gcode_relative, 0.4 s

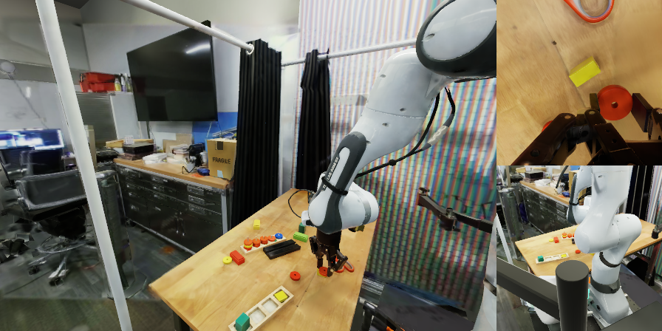R 367 -129 58, 2 -1 -100, -96 27 -2, 35. Camera 134 461 563, 69 -68 -23, -70 -71 -1

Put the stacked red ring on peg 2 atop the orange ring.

G91 G1 X106.5 Y-23.9 Z0.9 A0.0 B0.1 C0.0 S0.3
